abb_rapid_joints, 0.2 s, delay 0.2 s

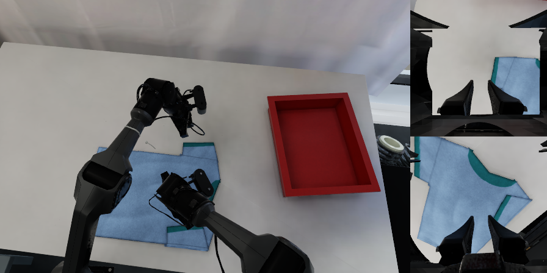R joints 59 123 -99 0 64 116, 239 82 90, 8 2 -100, -82 -56 -8, 30. L joints -23 137 -129 -16 70 55, 508 91 106, 16 -29 -94, -95 -30 -7, 31. Camera 76 -12 893, 43 5 -90, 11 -99 0
T_ROB_R: MoveAbsJ [58.6,123.0,-98.6,-0.4,64.3,115.7], vmax, fine, tool0;
T_ROB_R: g_MoveTo 30.4;
T_ROB_L: MoveAbsJ [-22.7,136.5,-128.8,-15.6,70.2,54.7], vmax, fine, tool0;
T_ROB_L: g_MoveTo 31.2;

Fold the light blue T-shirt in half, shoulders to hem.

T_ROB_R: MoveAbsJ [58.7,122.7,-98.5,-0.9,66.0,117.0], vmax, fine, tool0;
T_ROB_R: g_MoveTo 30.2;
T_ROB_L: MoveAbsJ [-23.0,136.4,-128.7,-16.7,70.8,55.2], vmax, fine, tool0;
T_ROB_L: g_MoveTo 32.7;
